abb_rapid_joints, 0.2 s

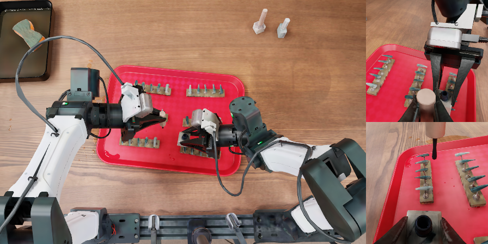R joints 31 93 25 32 -48 -18, 222 20 81, 10 91 -40, 97 -18 -17, 27. L joints -3 81 47 -38 65 63, 252 86 173, 9 -91 -39, -98 -14 11, 13. Camera 20 34 891, 29 -1 -96, -3 -100 0
T_ROB_R: MoveAbsJ [30.8,93.1,25.0,31.8,-48.3,-18.1], vmax, fine, tool0;
T_ROB_R: g_MoveTo 27.5;
T_ROB_L: MoveAbsJ [-2.8,80.7,47.5,-38.2,64.9,63.3], vmax, fine, tool0;
T_ROB_L: g_MoveTo 12.7;

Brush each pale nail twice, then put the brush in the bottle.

T_ROB_R: g_MoveTo 0.0;
T_ROB_L: MoveAbsJ [-8.2,77.0,48.1,-34.4,64.0,57.1], vmax, fine, tool0;
T_ROB_L: g_MoveTo 0.0;
